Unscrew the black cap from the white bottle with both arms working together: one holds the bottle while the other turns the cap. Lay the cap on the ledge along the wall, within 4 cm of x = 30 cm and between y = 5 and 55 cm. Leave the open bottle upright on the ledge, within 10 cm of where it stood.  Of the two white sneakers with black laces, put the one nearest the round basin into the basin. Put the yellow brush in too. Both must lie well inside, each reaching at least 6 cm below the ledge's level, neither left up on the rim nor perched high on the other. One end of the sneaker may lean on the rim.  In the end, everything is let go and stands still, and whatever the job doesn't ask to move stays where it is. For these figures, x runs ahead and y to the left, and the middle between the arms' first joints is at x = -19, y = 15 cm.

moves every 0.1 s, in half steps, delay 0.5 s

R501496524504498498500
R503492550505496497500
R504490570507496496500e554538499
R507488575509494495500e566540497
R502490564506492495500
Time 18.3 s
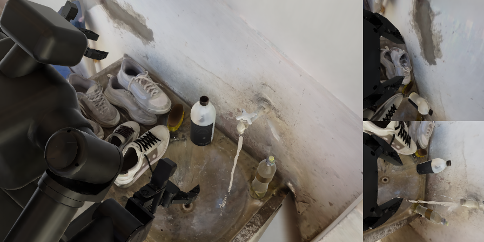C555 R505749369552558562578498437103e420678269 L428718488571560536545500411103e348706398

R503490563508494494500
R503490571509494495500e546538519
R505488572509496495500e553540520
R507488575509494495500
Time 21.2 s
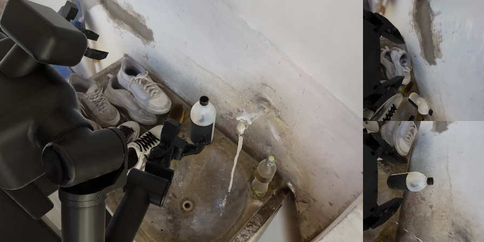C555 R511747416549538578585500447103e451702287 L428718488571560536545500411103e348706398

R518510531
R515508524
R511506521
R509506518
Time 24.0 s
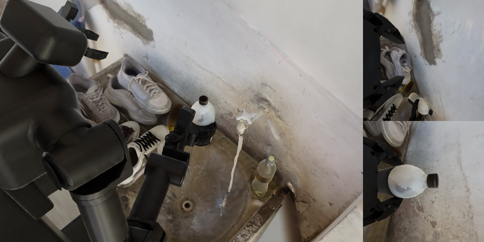C555 R521753433548540578585500448093e465707303 L428718488571560536545500411103e348706398

R508486503
R505488502
R504492503
R503494501
hold
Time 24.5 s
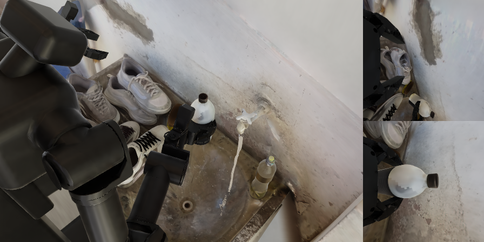C555 R521750433549539578585500448093e465707301 L428718488571560536545500411103e348706398

hold
hold
hold
R495498498497500495490 L507498492504508503460
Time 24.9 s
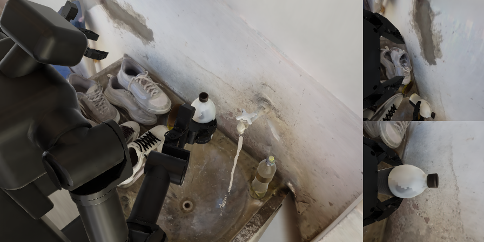C555 R522749433549538579585500447093e465707301 L428718488571560536545500411103e348706399

R487498496495500491490 L515496486507516505460
R474502493494498488490 L524494476511526508460
R470506490492498484490 L527492470514530509472
R468506490492498484490 L528494467514532511488e449474542
R466504491493498481490 L532494466515534512495e450472551
R465504489493500481490 L528494467516536514500
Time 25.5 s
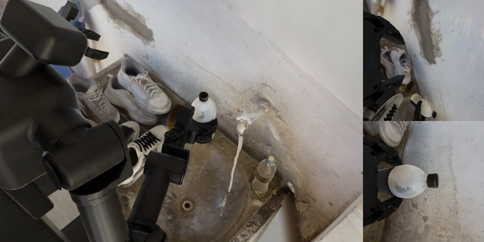C555 R522748433551537578585497447093e465707301 L429718487572560535542502409091e347705399

R463504490491500482490 L532492466515536512500
R463504490491498482490 L529492469515534512500
R465504489491498482490 L531492468515534512500
R467506488491500482490 L532490470517534511500
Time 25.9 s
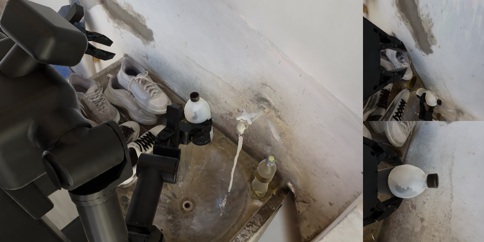C555 R518748431555534576584483448093e464706299 L435716481575561525522513403056e339702405

R465504489491500482490 L532490470517536511500
R477506494495498489490 L532490470517536511500
R487506497 L533490472516534510500
R499506498 L533488472516534510500
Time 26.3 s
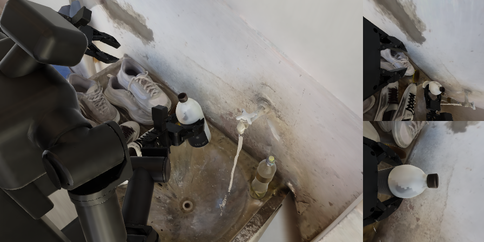C555 R511747428560529574579466449093e463706297 L442714474574566512493526404055e333696418

R499506498 L533488472517534511500
R499504498 L533488472517534511500
L533486472519536511500
L534486474519536511500
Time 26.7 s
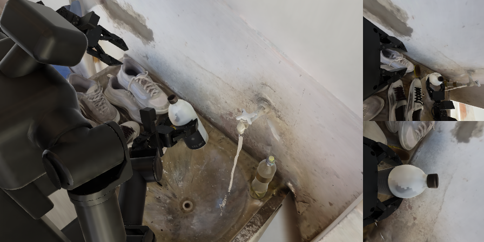C555 R507747427562527574576458451093e462706297 L448712468571570503470534411055e332691430

L533484476518534509500e544474563
L535484475518534509500e551480555
L536484475516534510500
L537482476518534509500
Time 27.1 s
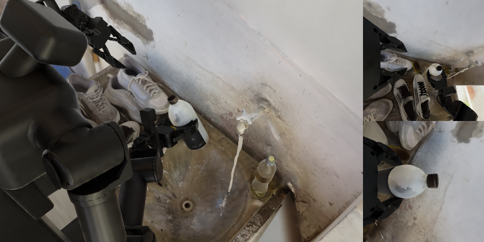C555 R507747427562527574576458451093e462706296 L455710460564577493444540428055e336685446

L538480478520534508500
L536480475518534509500
L540480473515534508500
L544484471516534505500
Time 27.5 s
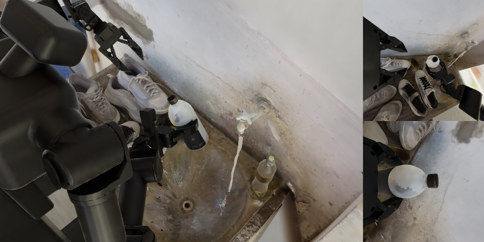C555 R507747427562527574576458451093e462706296 L460709454556582487427542446055e343681456

L544488468517534503500
L546498458516534501500
L549504455516534496500e559488515
L546510454513532495500e550486515
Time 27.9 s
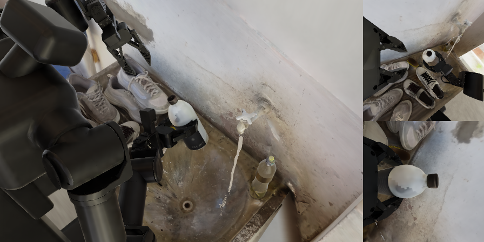C555 R507748427562527574576458451093e462706296 L466707448545588484413540471055e356679464

L538510465512526496500
L534508469510522497500
L519504481505512497500
L517502485505510497500
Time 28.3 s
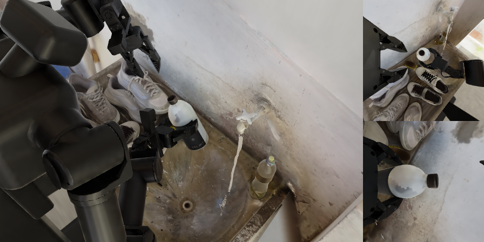C555 R507748427562527574576458451093e462706296 L476707439540590484409540502055e371678467

L517504485505512497500e517488507
L518504482504512498500e518486509
L513504491504508498500
L512502492504506498500
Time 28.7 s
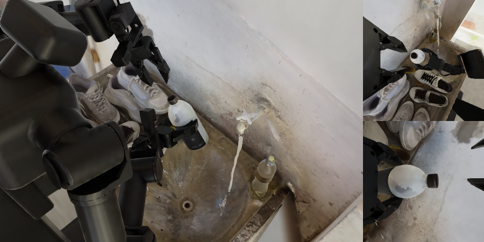C555 R507748427562527574576458451093e462706296 L482709433539591484411542518055e378677468

L509502491504506498500
L509502491504506498500
L509502491502506499500
L509502491502506499500
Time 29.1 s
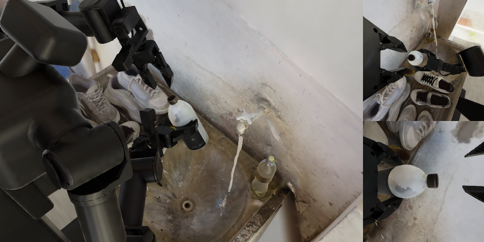C555 R507748427562527574576458451093e462706296 L485710431539591484413542526055e381676469

L508502494e507488505
L504500495519544493500e509466518
L501498502537584485500
L503496514545596482500
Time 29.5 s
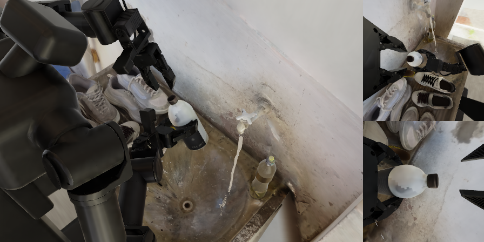C555 R507748427562527574576458451093e462706296 L486711429539591484414542530055e383675469

L506496515545598482500
L508494512528556488500
L508492507510514497500
hold
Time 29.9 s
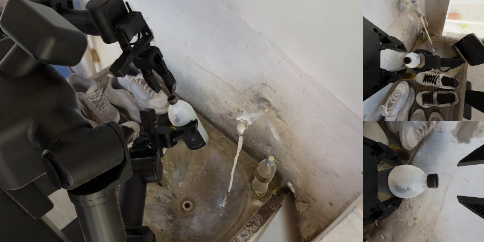C555 R507748427562527574576458451093e462706296 L487711426539591483426542552055e386672470

hold
hold
hold
L508518498
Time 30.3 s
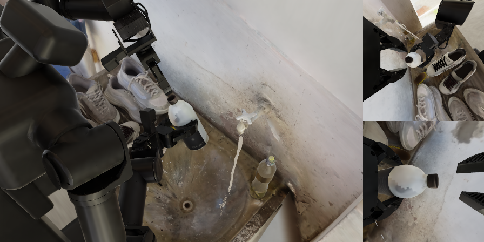C555 R507748427562527574576458451093e462706296 L487711428539591484466530589055e392664473

L515532494
L512532492
L509526491
L508522494
L505520493497502499500
L506516495
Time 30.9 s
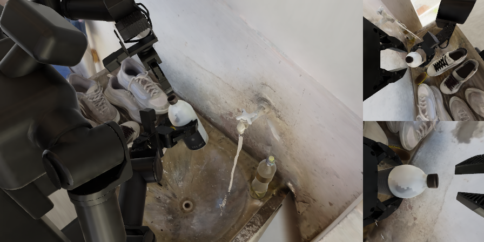C555 R507748427562527574576458451093e462706296 L489713428539591485466529589055e393664473

L505514497
L504512495
L503512496
L503512496
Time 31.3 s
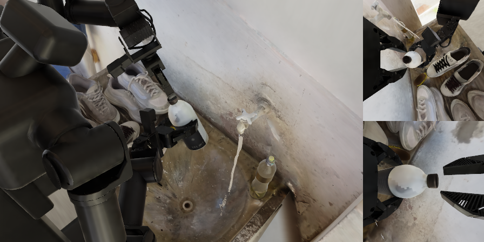C555 R507748427562527574576458451093e462706296 L491718427539590484467530589055e395666471

L503512496
L501506497
hold
hold
